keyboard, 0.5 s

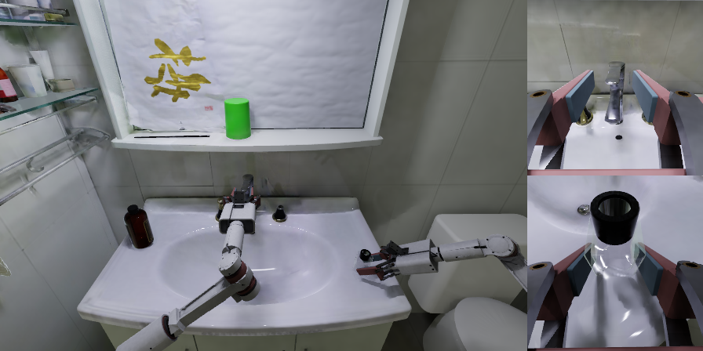R 291 606 512, -66 65 39, 51 0 86, 44. L -67 434 651, 1 13 99, 100 0 -1, 45. Base. Head 0 30. Camera 643, -1 50 87, 100 1 0

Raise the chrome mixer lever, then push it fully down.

R> f9 x12
